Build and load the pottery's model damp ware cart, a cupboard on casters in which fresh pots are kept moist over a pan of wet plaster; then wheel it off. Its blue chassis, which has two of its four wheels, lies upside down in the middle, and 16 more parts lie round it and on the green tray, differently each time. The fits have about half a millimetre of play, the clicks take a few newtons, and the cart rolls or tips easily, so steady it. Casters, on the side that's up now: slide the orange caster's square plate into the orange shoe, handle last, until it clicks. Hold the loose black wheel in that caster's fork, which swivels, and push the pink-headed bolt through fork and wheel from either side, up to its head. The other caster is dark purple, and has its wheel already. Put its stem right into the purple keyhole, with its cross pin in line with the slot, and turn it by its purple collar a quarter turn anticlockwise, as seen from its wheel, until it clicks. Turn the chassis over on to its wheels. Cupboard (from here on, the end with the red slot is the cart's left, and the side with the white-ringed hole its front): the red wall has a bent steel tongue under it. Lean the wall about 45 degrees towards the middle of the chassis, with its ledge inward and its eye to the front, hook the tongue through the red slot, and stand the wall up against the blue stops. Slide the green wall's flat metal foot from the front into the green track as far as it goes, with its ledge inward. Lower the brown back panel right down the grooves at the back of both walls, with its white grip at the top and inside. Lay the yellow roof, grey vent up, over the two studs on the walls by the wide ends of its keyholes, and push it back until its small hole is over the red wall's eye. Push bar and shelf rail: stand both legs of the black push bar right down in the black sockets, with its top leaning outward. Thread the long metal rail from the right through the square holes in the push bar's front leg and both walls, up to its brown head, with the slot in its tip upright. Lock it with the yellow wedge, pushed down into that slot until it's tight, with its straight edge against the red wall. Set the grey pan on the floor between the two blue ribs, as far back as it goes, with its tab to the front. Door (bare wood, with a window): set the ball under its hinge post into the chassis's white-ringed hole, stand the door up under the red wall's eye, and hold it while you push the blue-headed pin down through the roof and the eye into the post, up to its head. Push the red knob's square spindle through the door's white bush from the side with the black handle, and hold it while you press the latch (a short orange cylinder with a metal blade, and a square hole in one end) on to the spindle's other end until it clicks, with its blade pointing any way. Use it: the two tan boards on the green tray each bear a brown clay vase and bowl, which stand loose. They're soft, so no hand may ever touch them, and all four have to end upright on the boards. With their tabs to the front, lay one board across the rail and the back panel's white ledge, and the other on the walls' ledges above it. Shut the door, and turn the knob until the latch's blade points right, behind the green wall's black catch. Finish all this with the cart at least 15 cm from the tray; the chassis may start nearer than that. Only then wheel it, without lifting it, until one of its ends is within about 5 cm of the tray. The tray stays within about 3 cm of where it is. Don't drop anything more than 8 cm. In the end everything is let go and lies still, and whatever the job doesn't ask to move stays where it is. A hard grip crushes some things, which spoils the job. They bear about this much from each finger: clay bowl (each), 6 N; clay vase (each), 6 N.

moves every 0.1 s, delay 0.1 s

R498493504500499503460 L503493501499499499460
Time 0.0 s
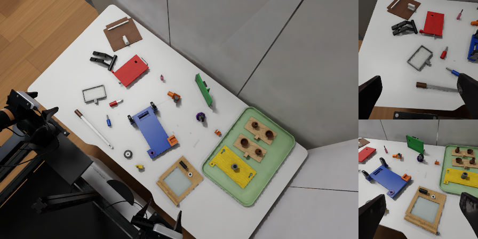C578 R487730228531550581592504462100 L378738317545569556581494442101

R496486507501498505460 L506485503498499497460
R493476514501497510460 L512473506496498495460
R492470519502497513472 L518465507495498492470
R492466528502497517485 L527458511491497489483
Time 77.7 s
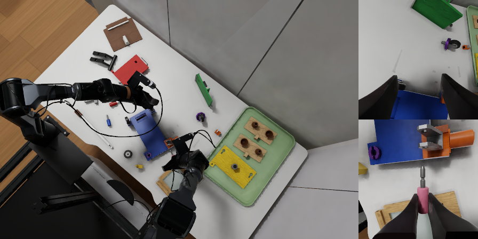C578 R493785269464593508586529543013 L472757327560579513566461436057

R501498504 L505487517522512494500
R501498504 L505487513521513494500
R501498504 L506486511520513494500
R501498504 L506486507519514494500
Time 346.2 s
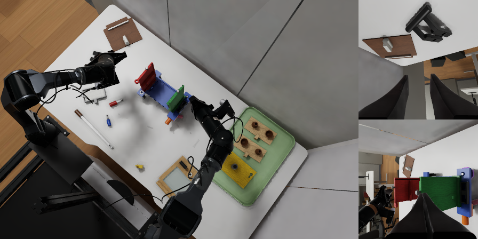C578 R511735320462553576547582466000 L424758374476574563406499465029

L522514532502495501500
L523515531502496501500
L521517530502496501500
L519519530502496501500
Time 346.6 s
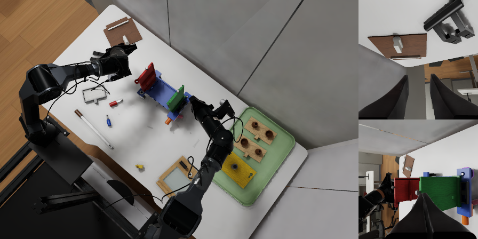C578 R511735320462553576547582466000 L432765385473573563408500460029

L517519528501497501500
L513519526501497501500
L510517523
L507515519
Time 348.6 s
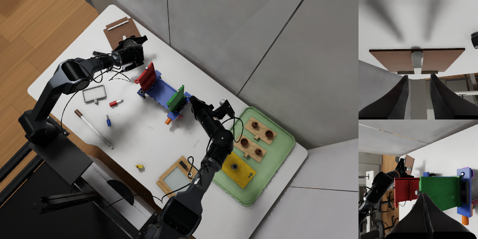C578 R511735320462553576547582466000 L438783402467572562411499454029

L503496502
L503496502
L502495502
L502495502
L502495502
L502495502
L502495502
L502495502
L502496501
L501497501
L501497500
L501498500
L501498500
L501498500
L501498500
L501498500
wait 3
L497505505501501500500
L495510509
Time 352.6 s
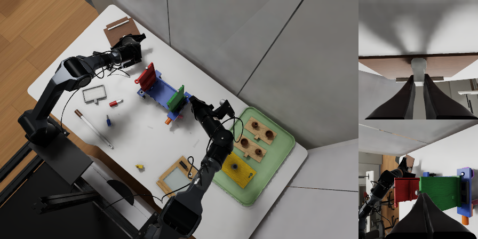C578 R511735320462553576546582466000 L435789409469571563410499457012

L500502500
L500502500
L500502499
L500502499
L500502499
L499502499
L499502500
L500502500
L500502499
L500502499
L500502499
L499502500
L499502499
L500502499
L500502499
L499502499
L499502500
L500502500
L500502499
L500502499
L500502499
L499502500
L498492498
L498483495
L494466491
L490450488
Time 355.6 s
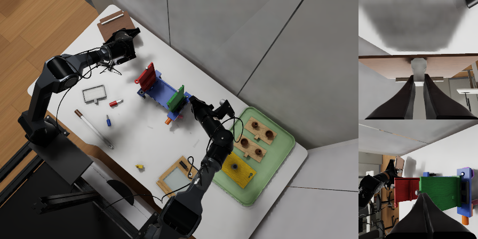C578 R511735320462553576546582466000 L432769405471571565410503457012

L518443477509494483490
L522448478510492481490
L523453479509492479490
L524455480509492479490
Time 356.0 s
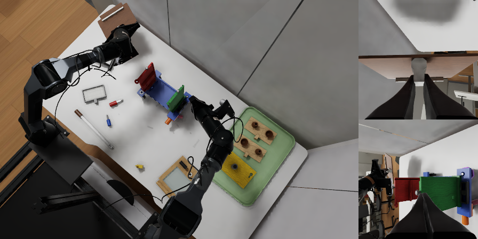C578 R511735320462553576546582466000 L438752399480568570414523454012

L524453481508492477490
L524452481508492477490
L523452481508493476490
L522454480507493476490
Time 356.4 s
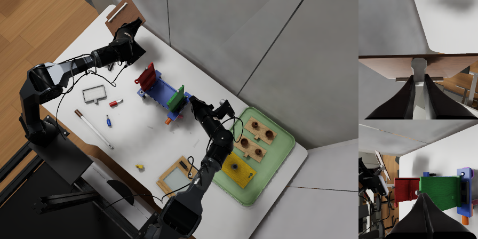C578 R511735320462553576546582466000 L447740394490565575426546451012

L521455480506493476490
L520455480506493476490
L518456479506493475490
L516458478505493475490
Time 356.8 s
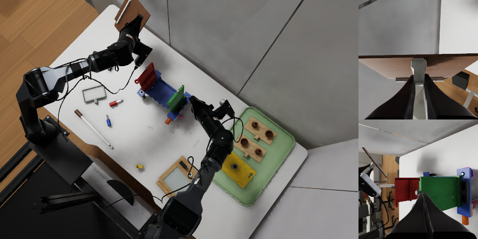C578 R511735320462553576546582466000 L455730388501561579444566450012

L515460478504493475490
L514461478504493475490
L513464477503493474490
L512465476502493474490
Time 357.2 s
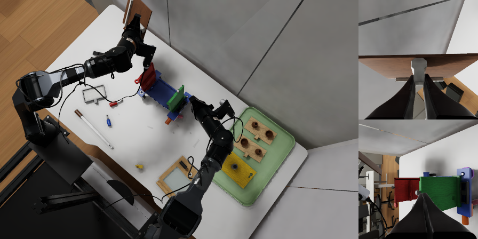C578 R511735320462553576546582466000 L460720381511557582467579449012

L510468476501493474490
L510471476501493474490
L509474476500493474490
L509477476500494474490
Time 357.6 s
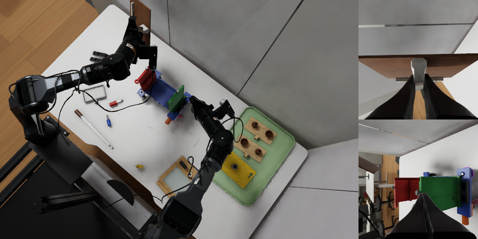C578 R511735320462553576546582466000 L465713374519552584493586449012

L508481476499494475490
L509482476498495474490
L509484475498495474490
L508486475497496474490
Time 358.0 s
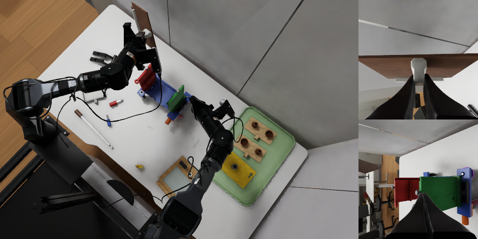C578 R511735320462553576546582466000 L468709367525547585520583448012

L508489475497496474490
L507491475496496474490
L507494474495497474490
L507495474495497474490
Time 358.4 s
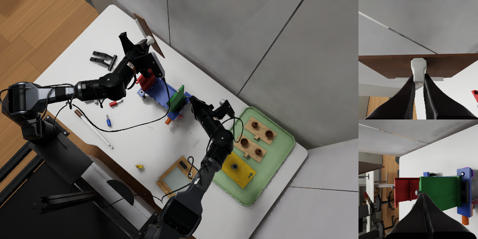C578 R511735320462553576546582466000 L471709360532543584543573447012

L507497473494497474490
L506498473493498474490
L505499473492498474490
L504500473492499475490
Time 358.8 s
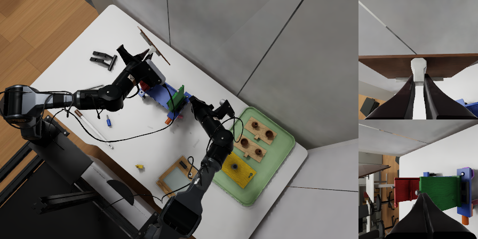C578 R511735320462553576546582466000 L473711352540539583562555444012

L504501472491499475490
L504502471491500475490
L503503471490500476490
L503504473490500477490
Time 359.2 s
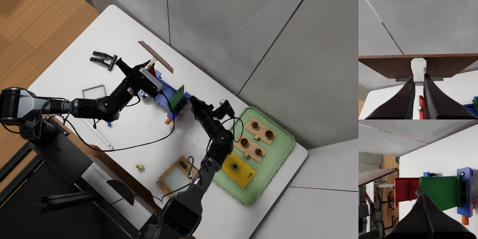C578 R511735320462553576546582466000 L475714343548536580574531441012

L501500480493500483490
L500501484494500487490
L499501488496500490490
L499502488496500491490
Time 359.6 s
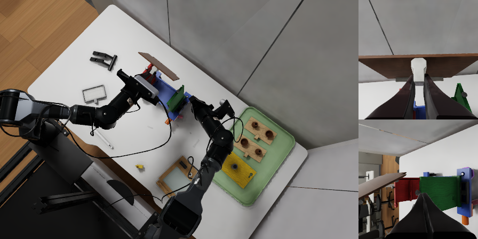C578 R511735320462553576546582466000 L476718337554535577578513439012

L500501489497500492490
L500498492498501494490
L499498495500501496490
L499500497
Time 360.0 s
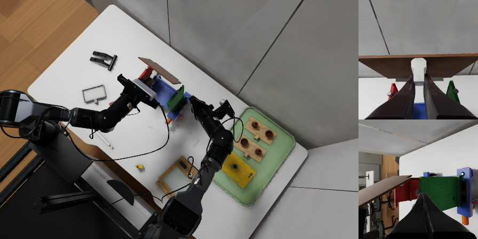C578 R511735320462553576546582466000 L477720334556534575579505439012

L499501497
L499501497
L499501497
L500500497
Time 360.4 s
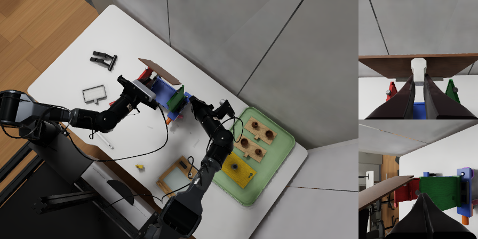C578 R511735320462553576546582466000 L476721334557534575579504439012

L500498497
L500498498
L500497498
L500497498
L499498498
L499497498
L500497498
L500497498
L500497498
L500497498
L500497498
L500497498
L499497498
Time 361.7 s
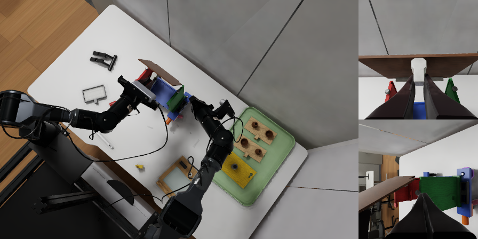C578 R511735320462553576546582466000 L476722333557533575578504438012

L499498499
L499498501
L498498502
L498498502
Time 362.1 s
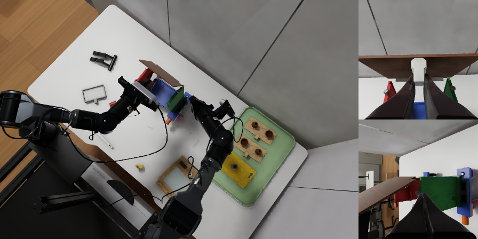C578 R511735320462553576546582466000 L477722333558533574578504438012

L498498502
L498498502
L498499502
L498499502
L498499501
L498499502
L498499502
L500497505497498502490
L501495508494498505490
L503493510491498507490
L504494511489499508490
L506496509489499508490
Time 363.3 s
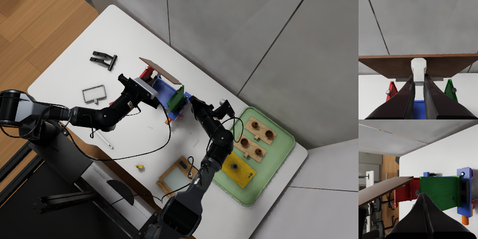C578 R511735320462553576546582466000 L477720334555540574579504439012

L507497508489500507490
L507497507490500507490
L505498507491500506490
L503498507492500506490
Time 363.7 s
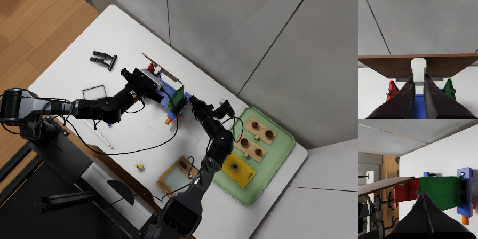C578 R511735320462553576546582466000 L480718337551551569579504439012

L503500507492500506490
L504501507492500506490
L504502505494500504490
L503501503496500502490
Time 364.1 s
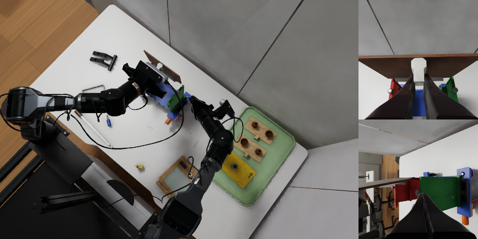C578 R511735320462553576546582466000 L480718339546560565580505440012

hold
hold
hold
hold
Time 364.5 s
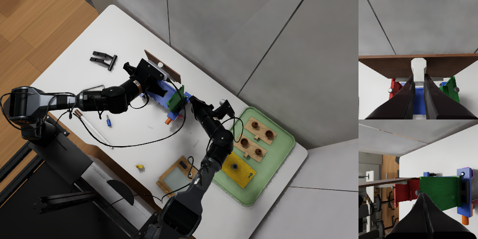C578 R511735320462553576546582466000 L480719340544562565580505440012

hold
hold
hold
hold
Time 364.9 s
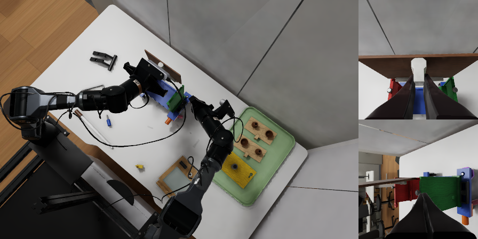C578 R511735320462553576546582466000 L481718340545562564580504440012

hold
L501501499
L501502498
L502502497500501500490
L502503497
L502502498
L502502498
L502501498
L502501498
L501500498
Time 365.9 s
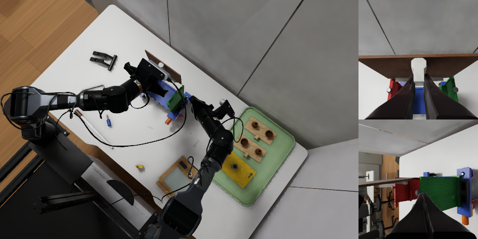C578 R511735320462553576546582466000 L481719340545563564580504440012

L501500498
L501500498
L501500498
L501500498
L501500498
L501500498
L501500498
L501500498
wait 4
L501501498
L501501497
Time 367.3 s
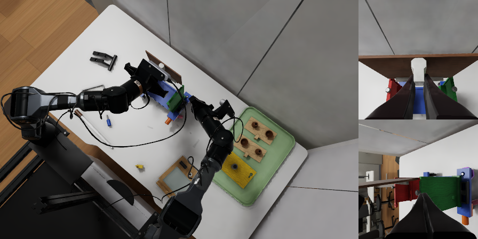C578 R511735320462553576546582466000 L481719339545563564580504440012

L501502498
L501502499
L501503500
L501503500
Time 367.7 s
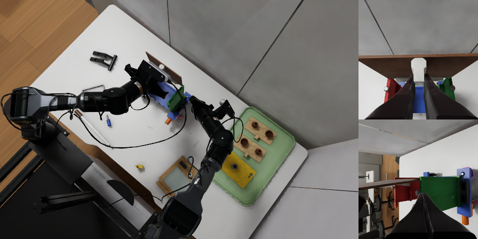C578 R511735320462553576546582466000 L481720338545563563580503440012

L501503500
L501502500
L500502501
L500502501
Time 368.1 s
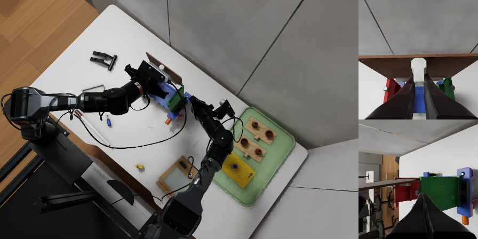C578 R511735320462553576546582466000 L482720338545563563580503440012

L500502501
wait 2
L501501502
L502502502
L502503502
L502504502
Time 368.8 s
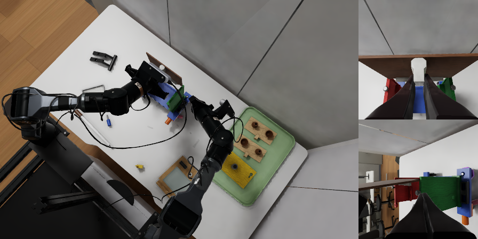C578 R511735320462553576546582466000 L482721338545563563579504439012

L501504502
L500505502
L500506502
L500506502
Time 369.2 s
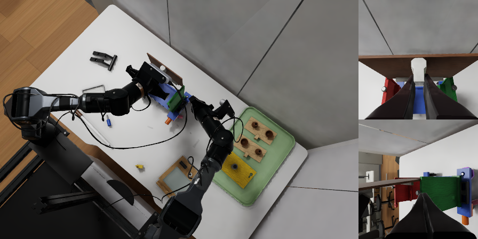C578 R511735320462553576546582466000 L482722338546563563579504439012

L500504502
L500503502
L499502502
L499501502
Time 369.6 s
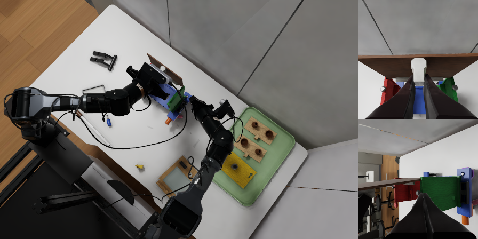C578 R511735320462553576546582466000 L482723338546562563579504439012

L499501502
L499501502
L499501502
L499501502
L499501502
L499501502
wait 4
L500500503498501501490
L501500504496501502490
L501500505494501502490
L502498504493501502490
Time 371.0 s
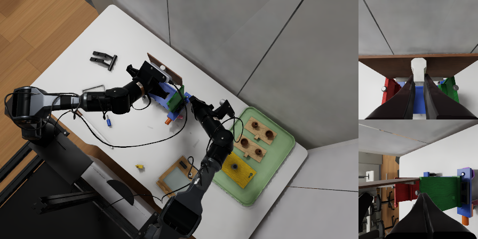C578 R511735320462553576546582466000 L482724339545564563579504439012

L501498505493500502490
L500498505494500502490
L500503503496500502490
L499507501497500501490
